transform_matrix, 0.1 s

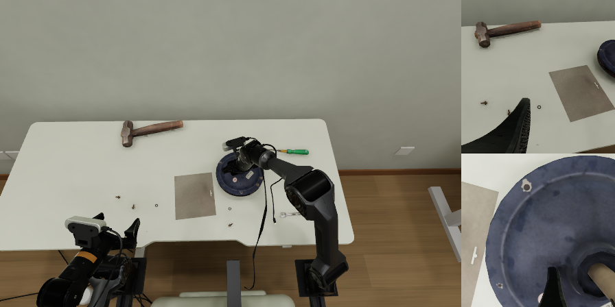R 376 -65 111, 21 12 -97, 41 -91 -2, 60. L 103 279 312, 85 -19 -49, -15 -98 10, 100. Camera -100 -20 1048, 50 -1 -87, 1 -100 1
right matrix: 0.889 0.405 0.213 0.376 0.388 -0.914 0.118 -0.065 0.243 -0.023 -0.970 0.111; gripper: 0.060
left matrix: 0.504 -0.154 0.850 0.103 0.011 -0.983 -0.185 0.279 0.863 0.103 -0.494 0.312; gripper: 0.100

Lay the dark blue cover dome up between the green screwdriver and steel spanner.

right matrix: 0.884 0.397 0.248 0.386 0.373 -0.917 0.141 -0.063 0.283 -0.032 -0.958 0.116; gripper: 0.018
